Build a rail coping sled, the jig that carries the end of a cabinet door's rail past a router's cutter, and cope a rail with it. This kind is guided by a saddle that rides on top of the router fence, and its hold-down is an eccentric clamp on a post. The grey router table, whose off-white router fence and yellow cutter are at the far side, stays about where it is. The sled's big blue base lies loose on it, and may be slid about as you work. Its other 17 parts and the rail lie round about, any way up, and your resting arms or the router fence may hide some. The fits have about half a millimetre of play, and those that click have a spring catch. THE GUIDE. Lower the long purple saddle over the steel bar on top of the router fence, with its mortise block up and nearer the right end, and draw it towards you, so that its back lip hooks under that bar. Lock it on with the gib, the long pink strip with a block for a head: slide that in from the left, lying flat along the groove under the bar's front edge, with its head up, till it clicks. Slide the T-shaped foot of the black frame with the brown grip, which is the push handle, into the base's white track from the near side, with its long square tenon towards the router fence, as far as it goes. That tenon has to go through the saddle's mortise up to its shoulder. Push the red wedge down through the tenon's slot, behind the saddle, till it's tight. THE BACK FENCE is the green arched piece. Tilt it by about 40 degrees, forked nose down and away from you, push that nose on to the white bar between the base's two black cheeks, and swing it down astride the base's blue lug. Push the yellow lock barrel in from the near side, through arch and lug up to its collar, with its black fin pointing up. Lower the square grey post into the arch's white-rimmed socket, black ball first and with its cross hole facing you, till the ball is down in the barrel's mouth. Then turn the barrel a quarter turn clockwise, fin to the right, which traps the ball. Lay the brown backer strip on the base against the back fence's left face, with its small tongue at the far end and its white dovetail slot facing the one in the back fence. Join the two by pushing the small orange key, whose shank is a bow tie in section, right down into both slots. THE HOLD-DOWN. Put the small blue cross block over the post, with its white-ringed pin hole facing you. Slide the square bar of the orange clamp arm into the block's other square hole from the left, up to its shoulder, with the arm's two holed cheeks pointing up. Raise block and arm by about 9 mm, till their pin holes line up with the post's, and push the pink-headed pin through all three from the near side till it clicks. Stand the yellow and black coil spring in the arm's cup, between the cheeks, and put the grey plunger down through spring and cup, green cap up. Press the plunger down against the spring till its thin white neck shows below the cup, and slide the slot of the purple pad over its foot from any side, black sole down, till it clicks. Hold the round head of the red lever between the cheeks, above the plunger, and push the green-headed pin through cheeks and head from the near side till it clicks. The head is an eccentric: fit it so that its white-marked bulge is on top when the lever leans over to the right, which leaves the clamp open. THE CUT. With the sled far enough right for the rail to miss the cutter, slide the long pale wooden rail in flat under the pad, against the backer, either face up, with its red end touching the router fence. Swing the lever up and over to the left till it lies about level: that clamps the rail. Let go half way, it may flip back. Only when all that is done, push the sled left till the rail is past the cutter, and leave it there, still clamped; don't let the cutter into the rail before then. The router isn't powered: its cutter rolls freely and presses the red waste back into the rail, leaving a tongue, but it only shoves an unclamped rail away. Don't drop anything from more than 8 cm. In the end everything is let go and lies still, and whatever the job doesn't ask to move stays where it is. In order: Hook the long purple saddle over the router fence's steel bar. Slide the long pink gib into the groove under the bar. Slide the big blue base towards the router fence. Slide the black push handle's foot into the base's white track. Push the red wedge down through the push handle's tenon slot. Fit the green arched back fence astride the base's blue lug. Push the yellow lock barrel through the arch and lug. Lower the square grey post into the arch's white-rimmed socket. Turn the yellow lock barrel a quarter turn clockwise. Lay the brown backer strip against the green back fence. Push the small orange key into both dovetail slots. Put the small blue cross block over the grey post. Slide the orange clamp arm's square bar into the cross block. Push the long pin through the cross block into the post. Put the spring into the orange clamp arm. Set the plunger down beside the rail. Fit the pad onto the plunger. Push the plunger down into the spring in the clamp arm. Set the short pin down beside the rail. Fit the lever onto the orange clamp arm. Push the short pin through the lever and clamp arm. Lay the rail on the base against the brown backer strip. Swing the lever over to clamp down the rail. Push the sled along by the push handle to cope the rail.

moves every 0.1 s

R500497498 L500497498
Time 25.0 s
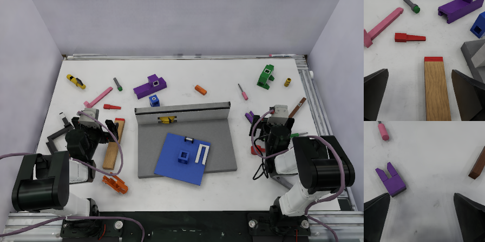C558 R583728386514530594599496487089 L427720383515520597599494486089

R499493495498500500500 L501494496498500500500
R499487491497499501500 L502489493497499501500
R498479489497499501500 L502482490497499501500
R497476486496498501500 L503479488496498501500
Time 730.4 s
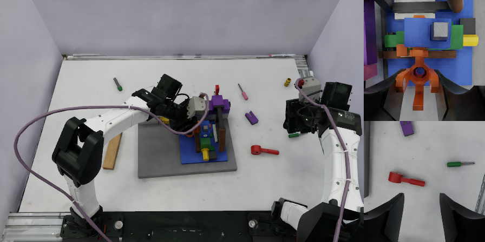C558 R589691363488576564598501518049 L509712370573569504505501400040

L500500500
L500500500500500500490
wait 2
L500499499
L499498499
L498496499
L497495498500499500490
L497494498
L497493497
L496492497
L496491497
L496491497
L496492497
L496491497
L496492497
L496492497
L496492497
L496492497
L496491497
L496492497
L497492497
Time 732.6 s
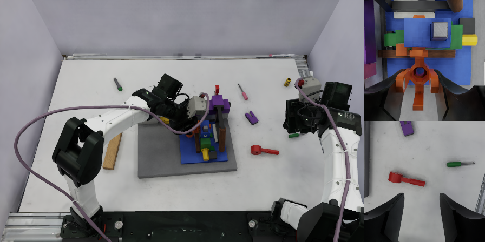C558 R589691363488576564598501518049 L509712370572569504506500400040

L498492497
L498492497
L497492498
L497492498
L498493498
L499493498
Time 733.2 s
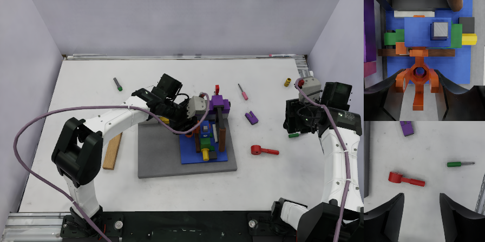C558 R589691363488576564598501518049 L509711370572570505506501400040

L499493498
L499494498
L500493498
L500494498
L500493498
L499493498
L499493498
L499494498
L499493498
L500496499
L501498500
L501498500
L501498500
L501498500
L501498500
L501498500
L501498500
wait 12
R497505509
R494509518500499500500
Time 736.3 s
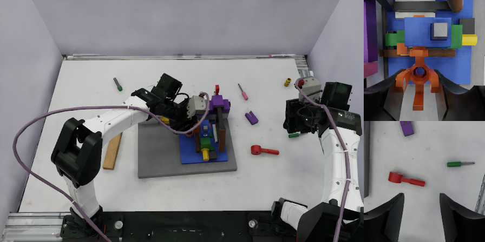C558 R589691363488576563598501518049 L509711370572569505506501400040

R491515531
R488519540500499500500
R490518538
R491516540
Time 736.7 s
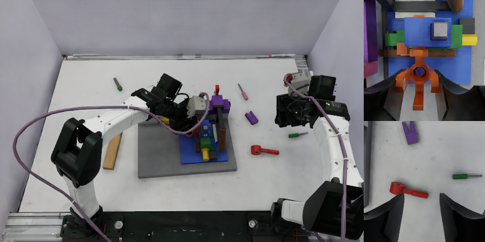C558 R585697372485579560598502522049 L509711370572569505506501400040

R491514542504501499500
R489515546504501499500
R492509537504501499500
R492506539506501500500
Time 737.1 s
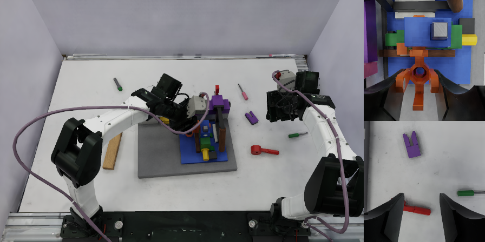C558 R582706381484580558597503523049 L509711370572569505506501400040

R492501543507501499500
R489503550508501499500
R487506554507500499500
R487507553507501500500
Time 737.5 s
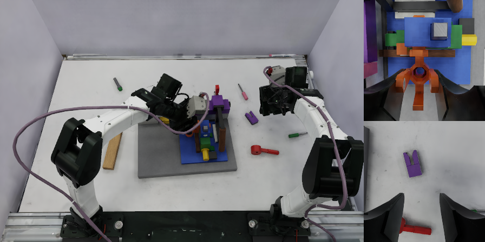C558 R578712392484580558597502524049 L509711370572569505506501400040

R490502548507501500500
R489501549507501500500
R487502549507500500500
R489500542507501500500
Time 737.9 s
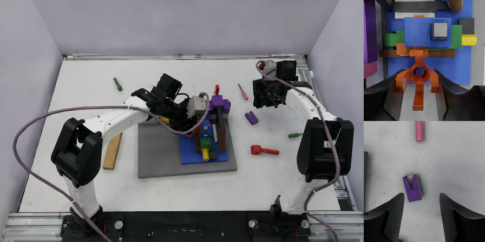C558 R575716403483579559597502525049 L509711370572569505506501400040

R489503540506500500500
R489503540506501500500
R491497535506501500500
R490499535506501500500
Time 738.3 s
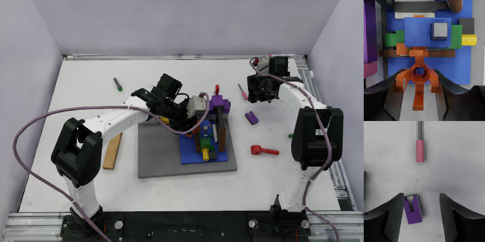C558 R572721411482579559597502526049 L509711370572569505506501400040

R491499531505500500500
R492496530506501500500
R492497528505501500500
R492497524505501500500
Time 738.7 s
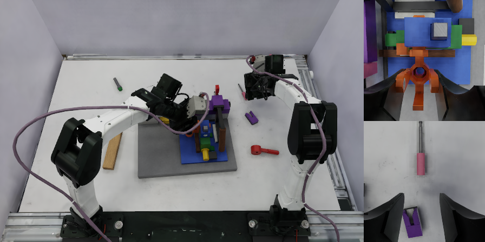C558 R571723417482578560597502526049 L509711370572569505506501400040

R492496524505500500500
R494495520505500500500
R495496517504501500500
R495497515504501500500
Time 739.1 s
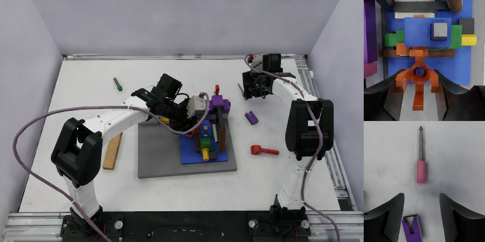C558 R570725420482578560596502526049 L509711370572569505506501400040

R495498516504501500500
R495498515504501500500
R496498515504501500500
R496497514505501500500
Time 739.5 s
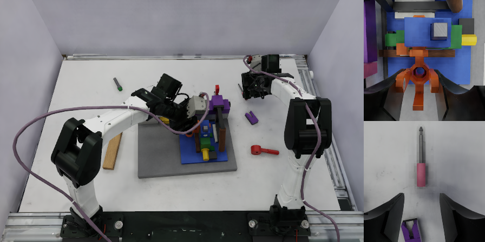C558 R570727420482579559596502526049 L509711370572569505506501400040

R496494514505501500500
R496493513505501500500
R496494512504501500500
R496494511504501500500
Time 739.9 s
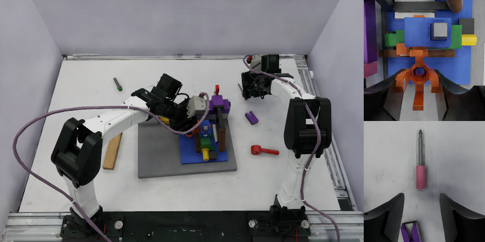C558 R570727421482578560597502526049 L509711370572569505506501400040

R496494511504501499500
R496493511504501499500
R496493510504501500500
R496493510504500500500
R497493510504500500500
R497493510504501500500
R497494510503501500500
R497493510503501500500
R497493510503500500500
R497493510503500500500
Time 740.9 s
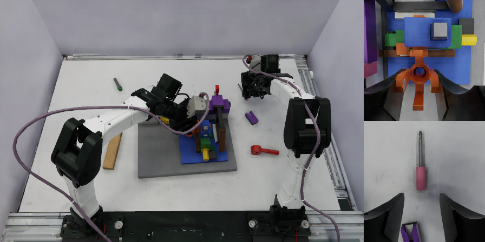C558 R570727422482578561597502526049 L509711370572569505506501400040

R497493509503501500500
R497494509503501500500
R497494509503501500500
R497494508503500500500
R497494508503500500500
R497494508503501500500
R497494508503500500500
R497494508503501500500
R497494508503500500500
R497494508503501500500
R497494508503501500500
R497494509503501500500
R498495509503501500500
R498496509503501500500
R498496509503501500500
R498496509503501500500
R498495509503501500500
R498495509503501500500
R498495508503501500500
R498494508503500500500
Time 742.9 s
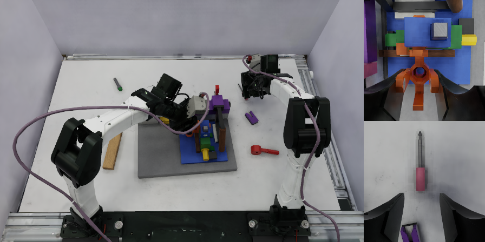C558 R570728422482578561597502526049 L509711370572569505506501400040

R498494508503500500500
R498494508503500500500
R498494508503500500500
R498494508503500499500
R498494508503500500500
R498494508
R498494508
R498494508
R498494508
R498494507
R498496505
R498498502
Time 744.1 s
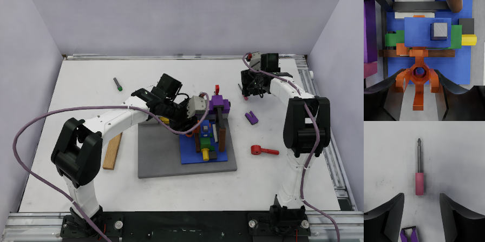C558 R569726424482576563597501526049 L509711370572569505506501400040

hold
hold
hold
R497508503500500499486
R495515506500500499486
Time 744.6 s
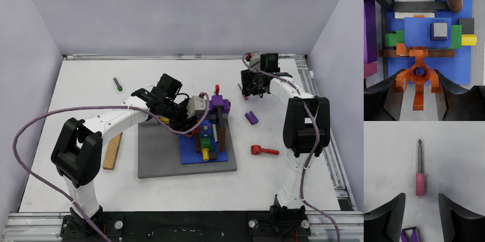C558 R569727424482576563597501526041 L509711370572569505506501400040

R496515506500500500489
R497516506
R499511506
R499509507
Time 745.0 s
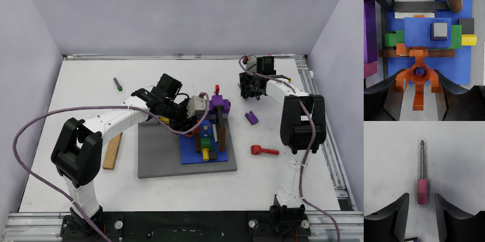C558 R568732426482576562596501526036 L509711370572569505506501400040

R499506505
R499506504
R499505504
R499506505
